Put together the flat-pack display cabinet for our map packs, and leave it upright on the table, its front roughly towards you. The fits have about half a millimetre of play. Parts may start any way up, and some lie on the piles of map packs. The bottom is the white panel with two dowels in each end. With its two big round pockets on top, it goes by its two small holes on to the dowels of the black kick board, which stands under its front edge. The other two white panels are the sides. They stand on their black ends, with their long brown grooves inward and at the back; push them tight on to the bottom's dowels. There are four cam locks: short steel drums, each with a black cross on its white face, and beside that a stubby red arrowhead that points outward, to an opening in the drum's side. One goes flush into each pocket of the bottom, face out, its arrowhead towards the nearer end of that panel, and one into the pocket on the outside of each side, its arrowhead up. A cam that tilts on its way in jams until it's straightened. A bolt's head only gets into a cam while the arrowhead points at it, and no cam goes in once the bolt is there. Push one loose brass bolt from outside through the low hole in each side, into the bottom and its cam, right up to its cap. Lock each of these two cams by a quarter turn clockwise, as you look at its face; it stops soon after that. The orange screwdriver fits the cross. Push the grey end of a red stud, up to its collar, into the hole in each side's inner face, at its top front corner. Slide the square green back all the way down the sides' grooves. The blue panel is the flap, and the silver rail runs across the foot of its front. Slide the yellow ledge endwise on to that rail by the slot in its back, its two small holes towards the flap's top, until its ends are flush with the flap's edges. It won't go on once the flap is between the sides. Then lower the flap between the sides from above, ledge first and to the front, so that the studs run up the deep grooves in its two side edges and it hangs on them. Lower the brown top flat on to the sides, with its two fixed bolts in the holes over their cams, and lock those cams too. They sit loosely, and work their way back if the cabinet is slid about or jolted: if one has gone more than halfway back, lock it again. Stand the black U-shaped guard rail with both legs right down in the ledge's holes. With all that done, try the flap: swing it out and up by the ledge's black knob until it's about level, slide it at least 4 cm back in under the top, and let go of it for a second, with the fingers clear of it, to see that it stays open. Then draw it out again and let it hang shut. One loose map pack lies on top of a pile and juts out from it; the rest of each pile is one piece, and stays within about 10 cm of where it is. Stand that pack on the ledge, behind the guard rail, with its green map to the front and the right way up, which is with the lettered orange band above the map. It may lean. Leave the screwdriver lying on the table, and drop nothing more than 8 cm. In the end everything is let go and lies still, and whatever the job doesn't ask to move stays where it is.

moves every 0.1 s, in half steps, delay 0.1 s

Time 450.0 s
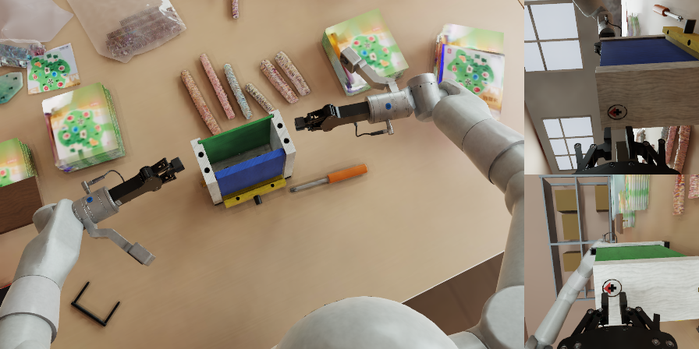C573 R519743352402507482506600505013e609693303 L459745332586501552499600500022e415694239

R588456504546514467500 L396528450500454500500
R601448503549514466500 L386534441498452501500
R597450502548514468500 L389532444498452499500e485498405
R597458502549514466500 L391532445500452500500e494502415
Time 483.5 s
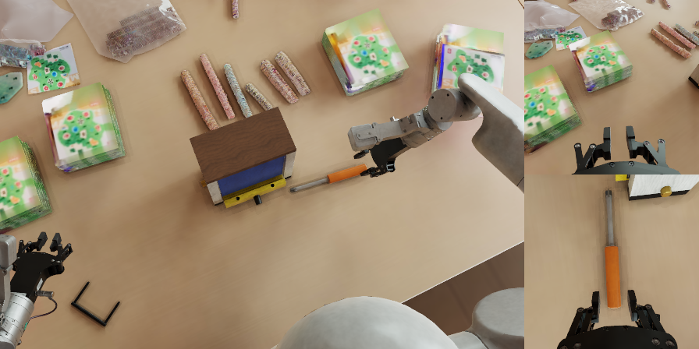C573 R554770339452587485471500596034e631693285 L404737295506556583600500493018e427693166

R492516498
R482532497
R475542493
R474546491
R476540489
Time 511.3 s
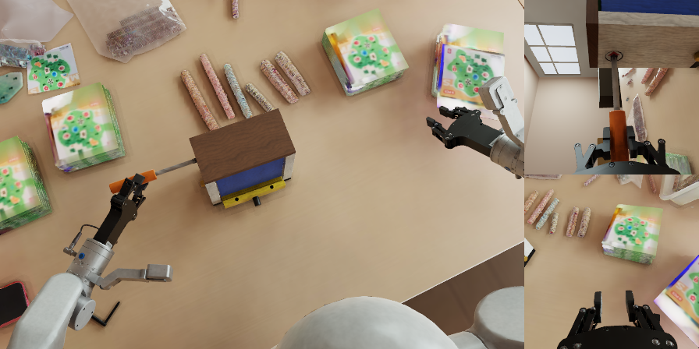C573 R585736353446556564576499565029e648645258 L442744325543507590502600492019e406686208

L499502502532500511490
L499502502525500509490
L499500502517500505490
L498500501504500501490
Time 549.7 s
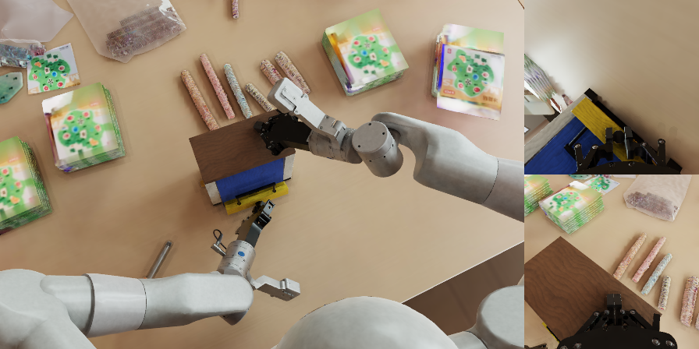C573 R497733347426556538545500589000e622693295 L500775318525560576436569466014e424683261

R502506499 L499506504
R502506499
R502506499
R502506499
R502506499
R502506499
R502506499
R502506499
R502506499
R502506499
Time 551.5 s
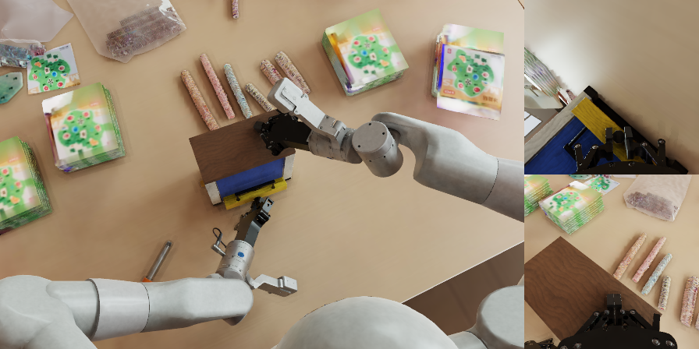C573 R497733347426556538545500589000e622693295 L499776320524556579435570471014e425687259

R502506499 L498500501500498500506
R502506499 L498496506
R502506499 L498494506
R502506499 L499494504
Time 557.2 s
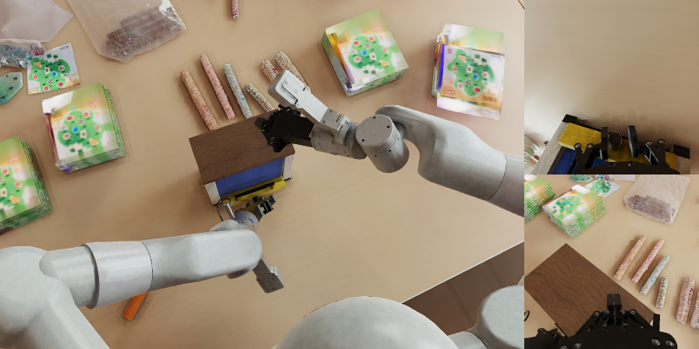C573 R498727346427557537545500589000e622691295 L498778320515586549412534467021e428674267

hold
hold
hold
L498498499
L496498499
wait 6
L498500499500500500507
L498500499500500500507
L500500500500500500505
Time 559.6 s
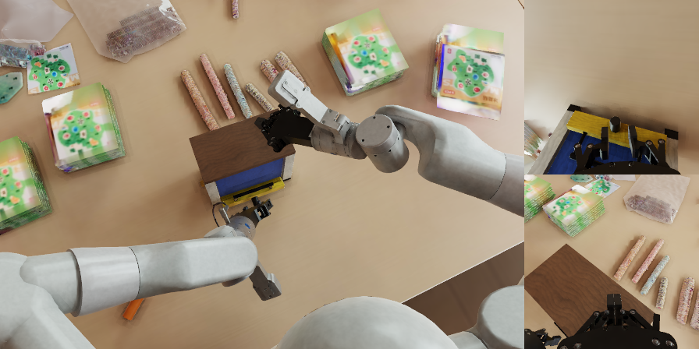C573 R498727346427557537545500589000e623691295 L496771316515586549412534468024e424669264

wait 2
R526496505501510511523 L500476500494488492500
R553492511502520521523 L500450500487476486500
R594502512499534533517 L500416506485462479500
R619500514499542541500 L502396507480452474500
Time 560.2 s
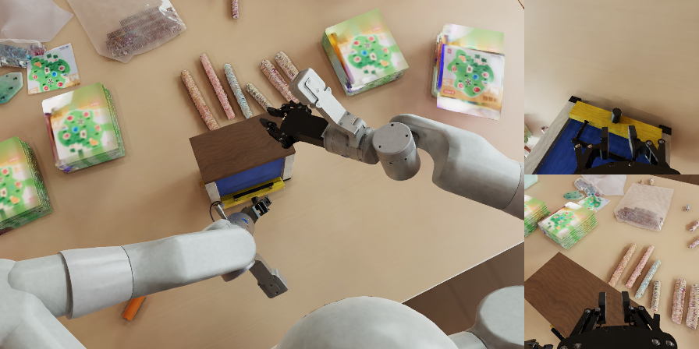C573 R504723349424545547554505584020e629689289 L496765315515589544420537453024e421668262

R633514514497544541500 L496396507481452470500
R633518514496544543500 L486404504486452469500e460506449
R630528511494542544500e533470449 L463424498488450468500e453518429
R624534510494542544500e519492460 L453442491491450464500
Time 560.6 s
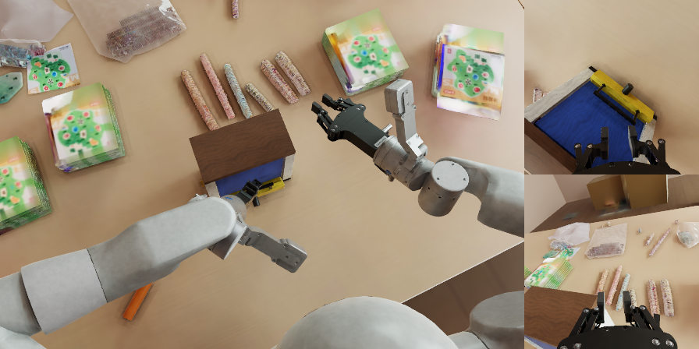C573 R530719354431517571572528563022e642680275 L493745315520591537451542424024e414666252

R618550508494542544500 L427462486496446463500
R612554508494540544500 L412474482499446465500
R607558509494538544500 L394490477502446463500
R603558510496538545500 L389498475504446464500
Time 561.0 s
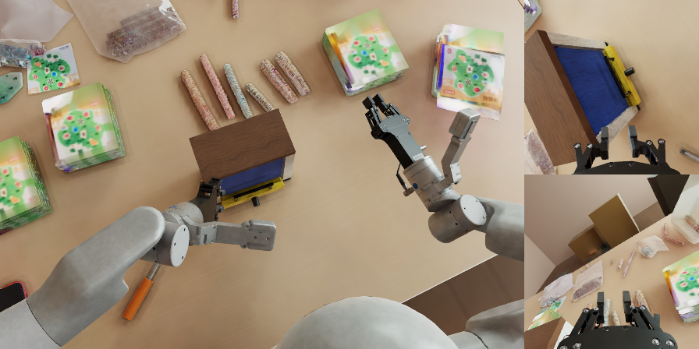C573 R554725358454498589573555540022e644683268 L478737312528585544496547412024e404669229

R601566511495540546500 L383504472504446464500
R598570513497540549500e466606420 L388504471504446464500e506480367
R597578510496542551500e446620396 L384504470503446466500
R607596505494546552500 L384506470503446466500
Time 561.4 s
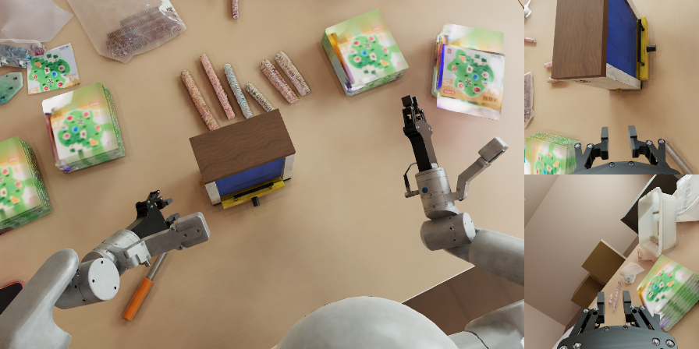C573 R575736362483487598558579521022e638699259 L456736307531574559543545422024e402666200

R600596505494546552500 L381506471503446466500
R595590508496546553500 L382508469501448465500
R589586508498544551500e389582444 L372508469502442461500
R589586510498542551500e383572459 L364506466505438460500
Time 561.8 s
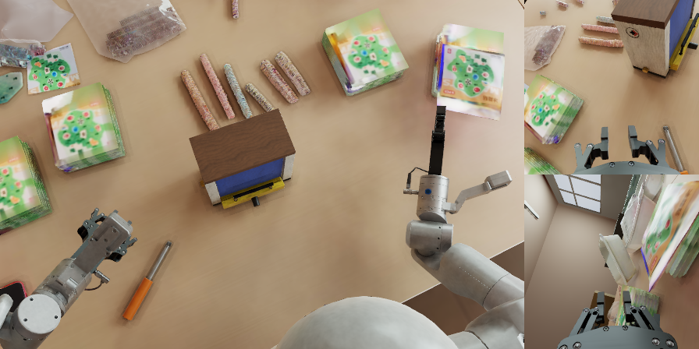C573 R597754364520490598528596504022e622719244 L433736302525564573580529448024e407658184

R573572506498536543500 L365508464503438459500
R555554505499528533500 L368508466502440461500e510470486
R526524505500514516500 L417506477502462478500e505478497
R506506502501504504500e466512488 L464508486500482492500
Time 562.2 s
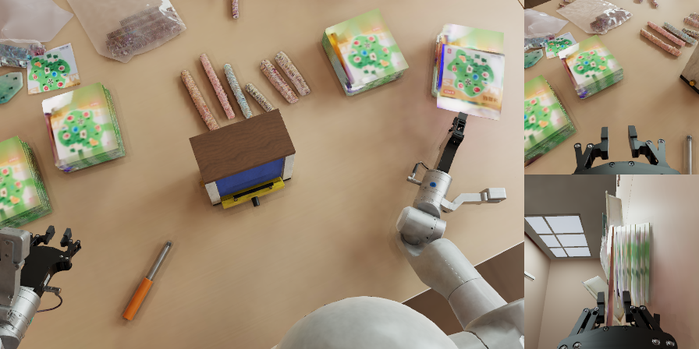C573 R611767366543500591501600500022e606728240 L407736296509556582599503488024e410653179

Re473510486 L491502495501492496500
R500510494 L497504497
R499506498
hold
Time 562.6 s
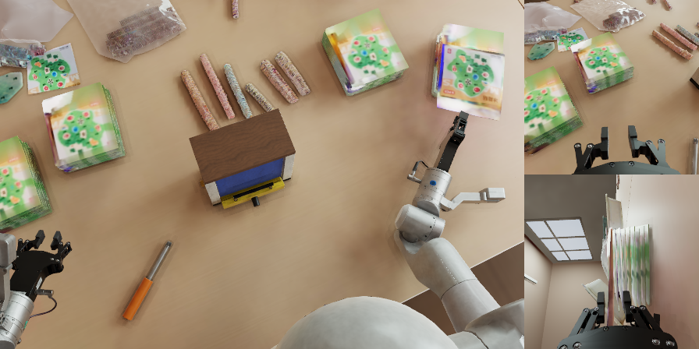C573 R611767366543499590500600501022e602729239 L404736296505555583600501493024e410652178

hold
hold
hold
R508500517
R518500534
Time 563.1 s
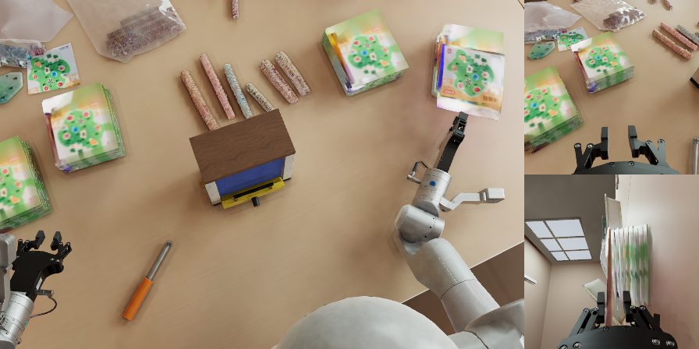C573 R611767366543500590500600500022e602729240 L404736295505556583600501494024e410652179

R522494548
R523494550e486506536
R521494545e483506531
R517496536
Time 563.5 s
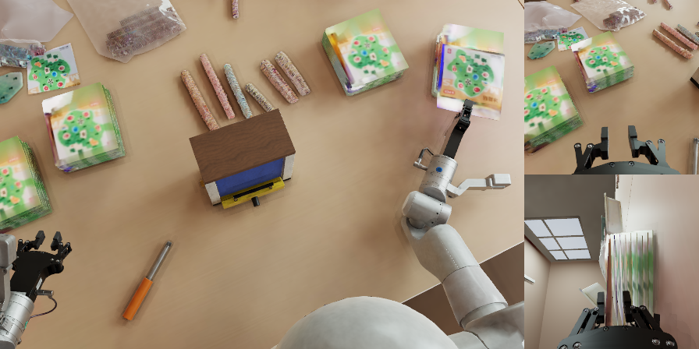C573 R615767375543500590501600500022e601730245 L404737295505556583600500494024e410652179

R507496521499500502478
R504496509500500500478
R501498502500500500489
R499500502500500500494
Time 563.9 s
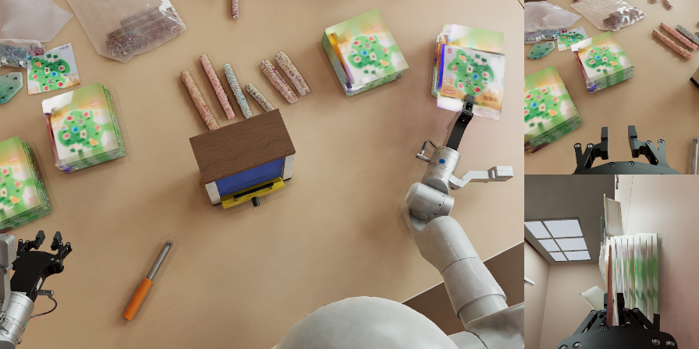C573 R617767378543500590500600500007e601730248 L404737295505556583600500494024e410652179

R499500502500500500494
R499500502500500500494
R500498500
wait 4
R500480500
R500462500
R480450490503486490494
R461448477505472481494
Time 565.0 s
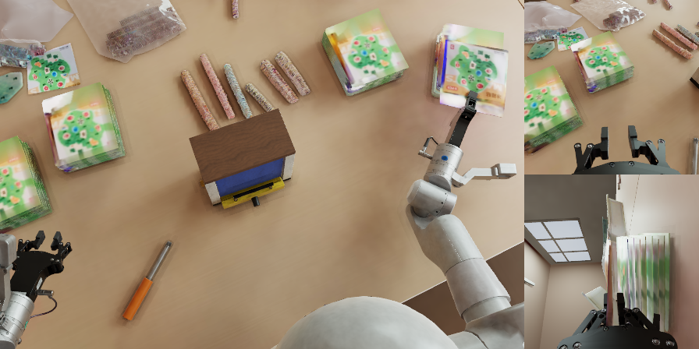C573 R616762378542499591501600500007e603729246 L404737295505556583600500494024e410652179

R429448470512456478494
R402442471520446479494e546474461
R394440471523444477494e540476474
R396440469522446479494
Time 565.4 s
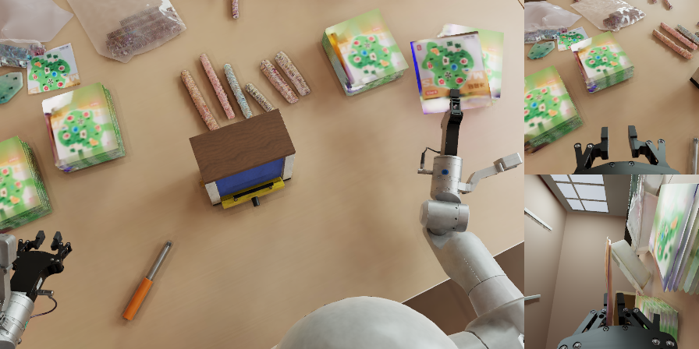C573 R599749374509484598514598515007e613724240 L404737295505556583600500494024e410652179

R397438467523446477494
R396436465523448475494
R399436460524448473494
R398436455525448472494e538470519
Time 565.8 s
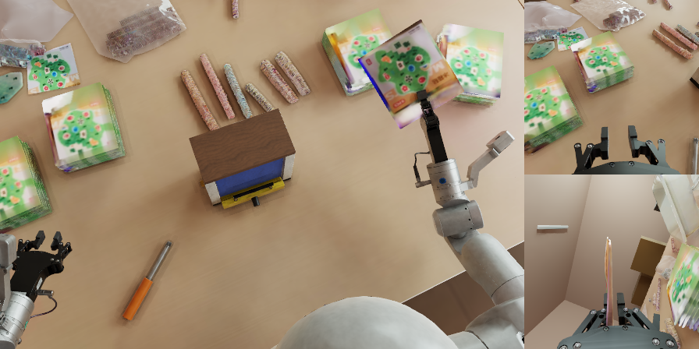C573 R577735366467469589519590538007e623718241 L404737295505556583600500494024e410652179

R401438452523450469494e536470520
R404436449523454471494
R405438447524452467494
R402442442523452463494
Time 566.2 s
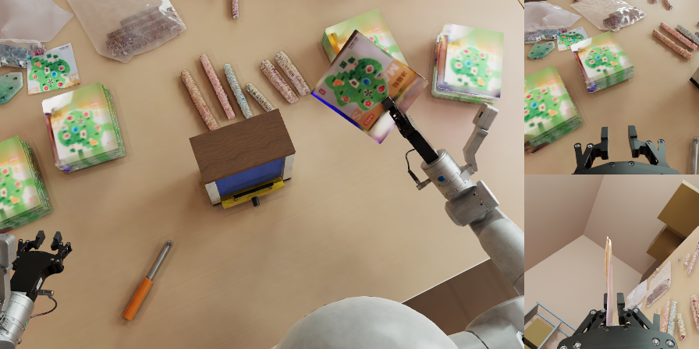C573 R555723356431468565520578560007e631711246 L404737295505556583600500494024e410652179

R404444440521454460494
R406450436522454458494
R410458436521456456494e524454548
R414460437521458456494e515460550
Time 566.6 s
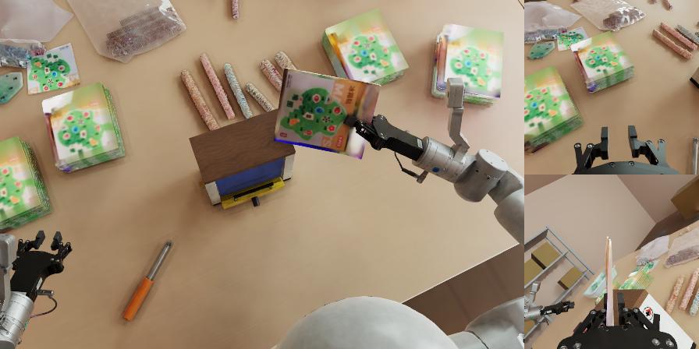C573 R535714342407486533518562577007e639700256 L404737295505556583600500494024e410652179

R417464440521462454494
R419470440522462452494
R424476444520464452494
R428480451522466450494
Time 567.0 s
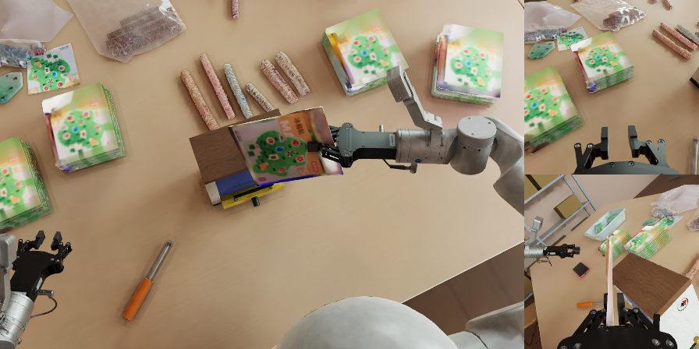C573 R518711328402519505513547587007e639693269 L404737295505556583600500494024e410652179

R431484456522468450494
R432484462522468452494
R436492470522468452494
R438498477524470453494
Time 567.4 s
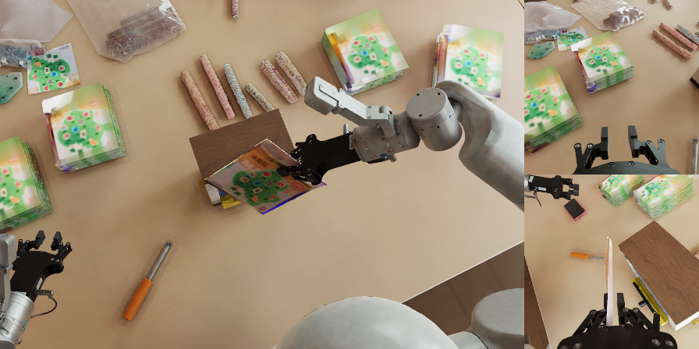C573 R506714318419557488508532595007e627693288 L404737295505556583600500494024e410652179

R446508485524472451494
R457516498527472449494e416322616
R473524524536472446494e402312591
R478526535540468445494e378322566
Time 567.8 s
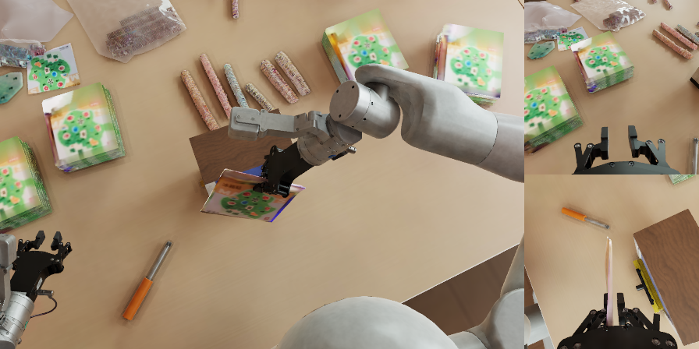C573 R498721313448583482497519598007e609676309 L404737295505556583600500494024e410652179

R486520544545466457494
R494518544548464470494
R500518523534468491494
R502514509521470506494e508458492
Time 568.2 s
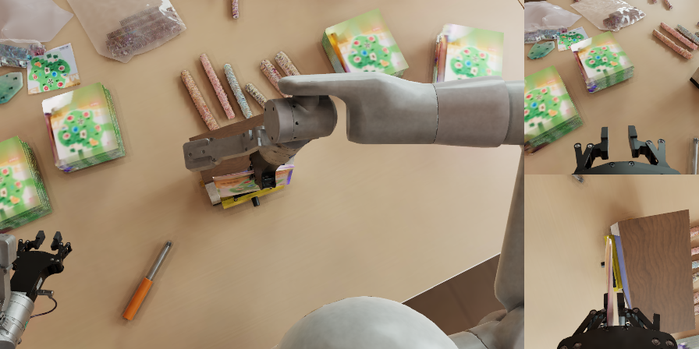C573 R496727321474597501475492597007e592651317 L404737295505556583600500494024e410652179

R507510504509484505494e512472493
R504498507
R499496504
hold
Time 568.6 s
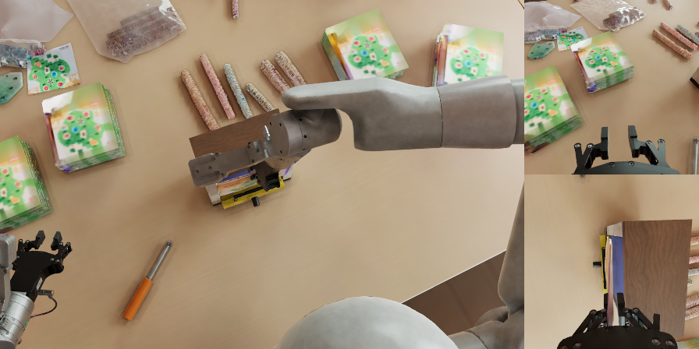C573 R496728321472596504466486593007e593647316 L404737295505556583600500494024e410652179

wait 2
R500514500501500502494
R502526501503498503494
R506534493505498504494
R506534493507500504494
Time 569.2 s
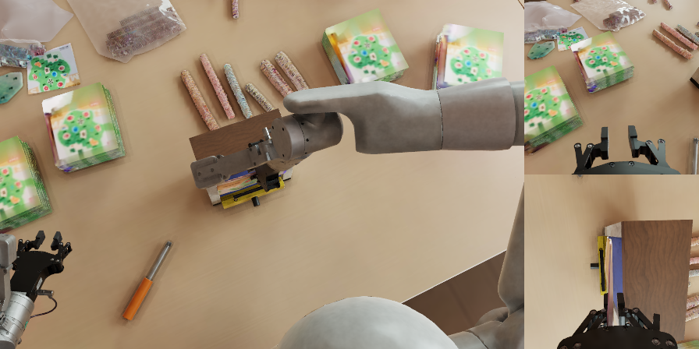C573 R496731322470595507465483592007e593649316 L404737295505556583600500494024e410652179

R507536491508500502494e504510501
R505536491508500502494e499506502
R504532493510500503494
R502532492510500503494
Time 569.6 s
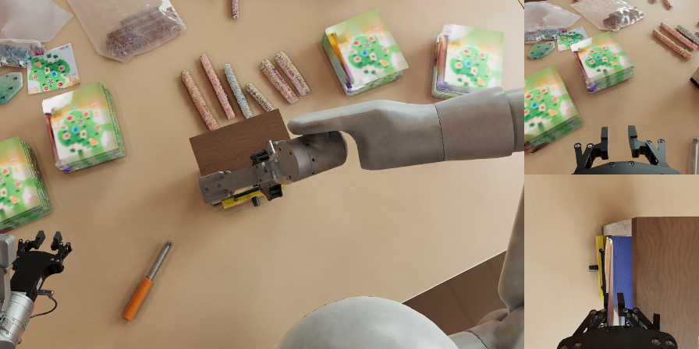C573 R497738321468594513466476591007e594652316 L404737295505556583600500494024e410652179

R504522495
R502508499
hold
hold
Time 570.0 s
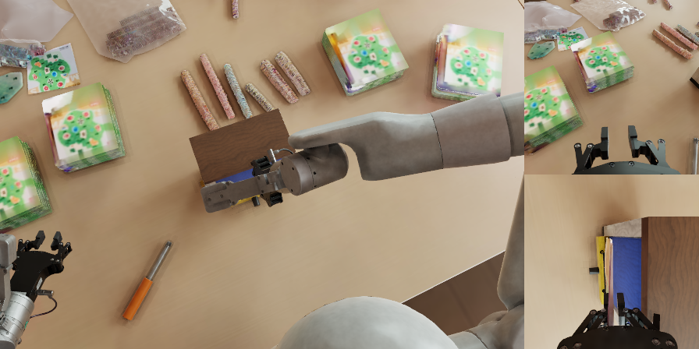C573 R497741320467593515466473590007e595654317 L404737295505556583600500494024e410652179

R502500501500500500514
R502500501500500500507
R500502500
hold
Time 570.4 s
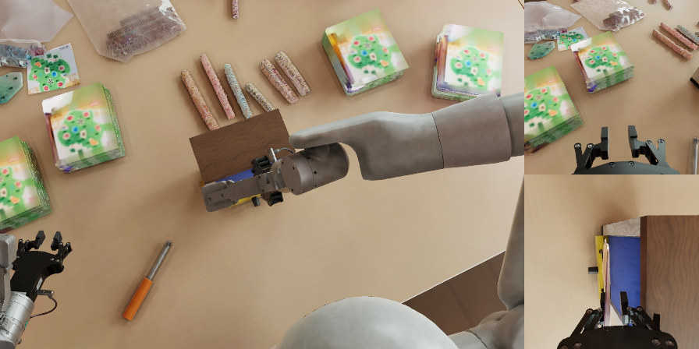C573 R497741320467593516466473590014e595654317 L404737295505556583600500494024e410652179

hold
hold
R505486497
R510470494
R517450492
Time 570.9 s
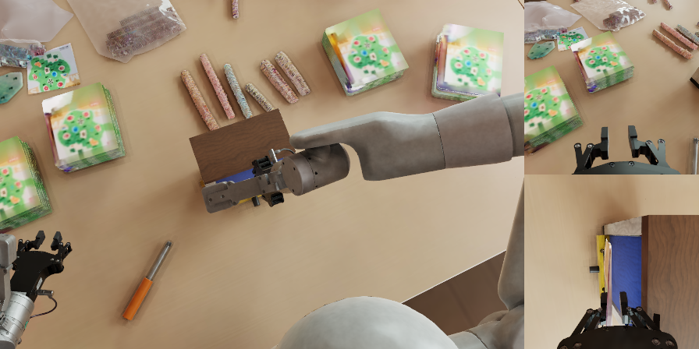C573 R498740319467593516466473590014e596653316 L404737295505556583600500494024e410652179

R521438491
R518444497e523450484
R513454499e514450485
R507472504
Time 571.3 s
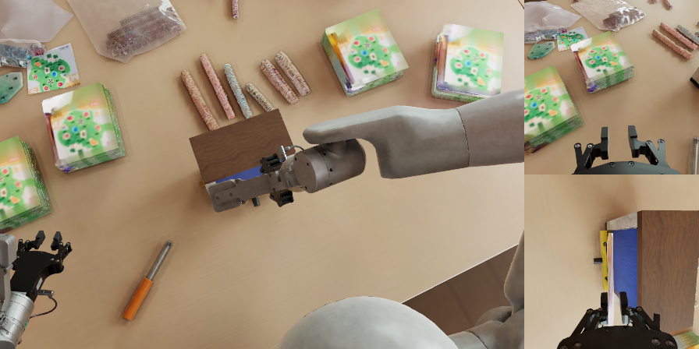C573 R502730317467593515466474590014e600647314 L404737295505556583600500494024e410652179

R501490502
hold
hold
R523498513496510507518 L519514505504508499507
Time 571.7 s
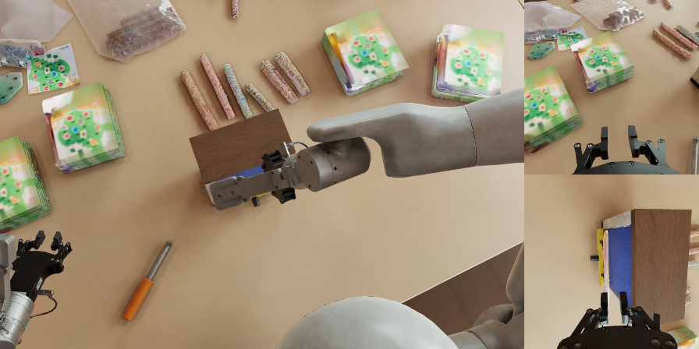C573 R502727318467593516466472590014e602645312 L404737295505556583600500494024e410652179

R546498527491520516518 L538526513509514498507
R576500546489534524512 L561548519511522497505
R594500557488542530500 L575558527515526498500
R600514559485546531500 L582566527515528498500
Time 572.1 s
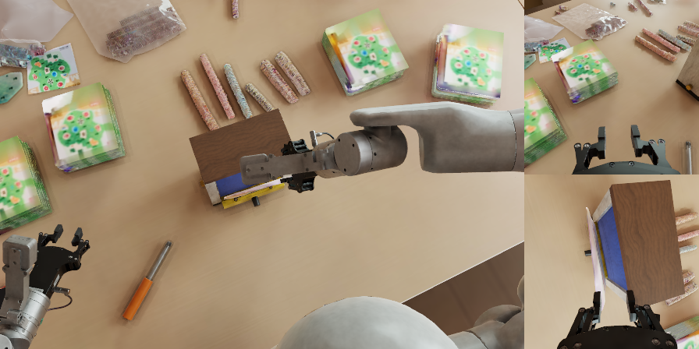C573 R512727324457589517485474595031e617649305 L413742299516548586598501481030e407657184

R598528558487546532500 L582566527515528498500
R597550554485548533500 L565554520513524497500
R599566554484550535500 L551542516509518496500
R598582552483550533500 L523524508504508499500
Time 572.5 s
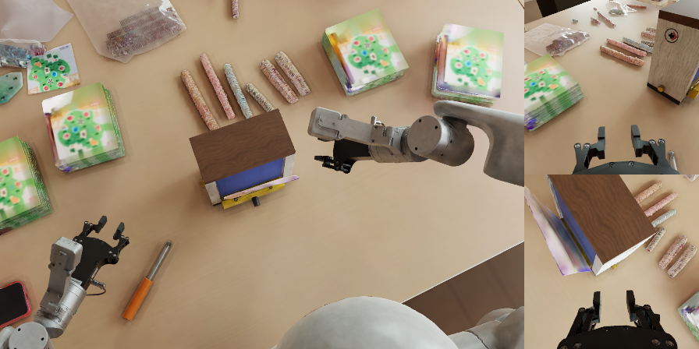C573 R530732336442577525521484596031e638658288 L428753305533538587593503464031e403669195

R593590547483548531500 L508510500
R575576535485536523500
R561562525487528517500
R530532512495516509500
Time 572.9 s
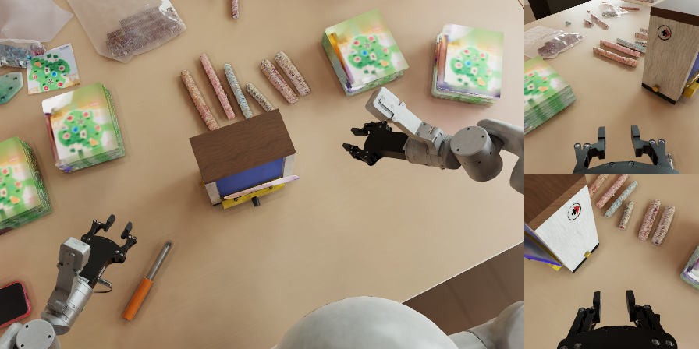C573 R546747346435567537550502586031e644662278 L431756305535537586592503462031e403671198

R515516500
hold
hold
hold
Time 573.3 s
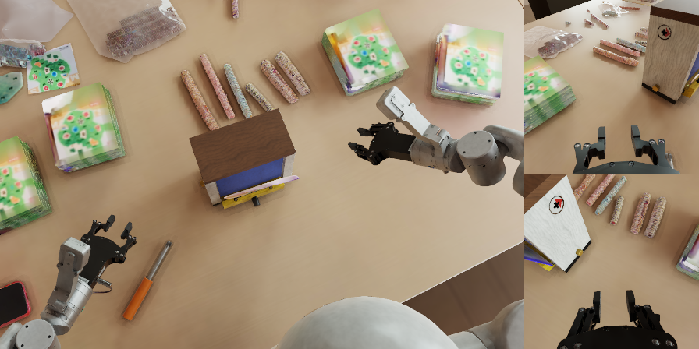C573 R548750346436566539554504584031e644662278 L431756305535537586592503461031e403671198

hold
hold
hold
hold
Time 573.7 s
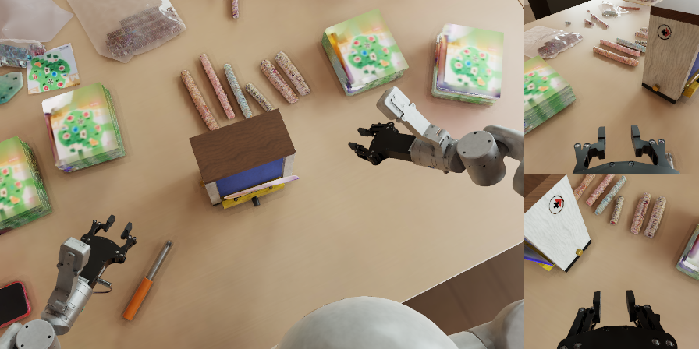C573 R548750346436566539554504584031e644662278 L431756305535537586592503461031e403671198

hold
hold
hold
hold
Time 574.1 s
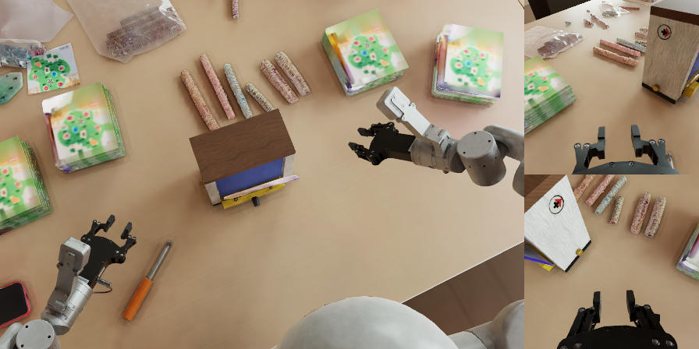C573 R548750346436566539554504584031e644662278 L431756305535537586592503461031e403671198

hold
hold
hold
hold
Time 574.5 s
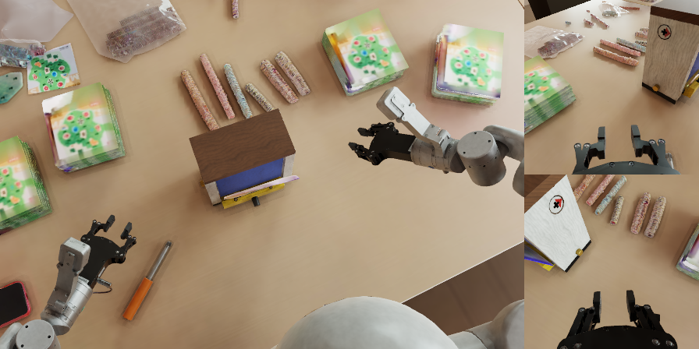C573 R548750346436566539554504584031e644662278 L431756305535537586592503461031e403671198

done
